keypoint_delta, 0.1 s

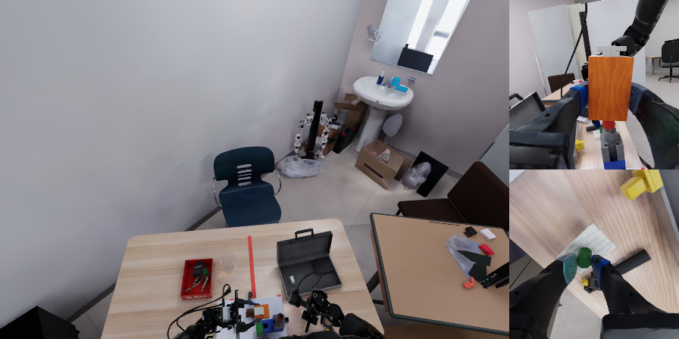R 220 1196 313, -2 100 1, 43 0 90, 15. L 6 989 269, 93 -38 2, 8 17 -98, 38. Camera 1256, -1 71 70, 100 1 0

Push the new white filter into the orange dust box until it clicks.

R518459499475497536458495510 L499500501500501516503506481
